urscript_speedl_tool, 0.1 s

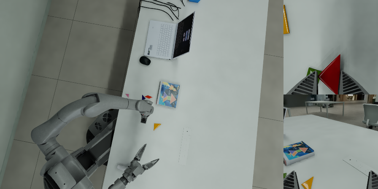R 67 1287 -225, 70 35 62, 66 1 -75, 119. L 34 1430 61, 2 100 -1, -98 3 22, 38. Camera 1477, 0 99 13, 100 0 0

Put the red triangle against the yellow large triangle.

speedl(in_tool([0.000, 0.000, 0.000, 0.00, 0.00, 0.00]), a=5) # right
rq_move(2) # right
speedl(in_tool([0.218, -0.045, 0.017, -0.01, 0.02, -1.52]), a=5) # left
rq_move(183) # left
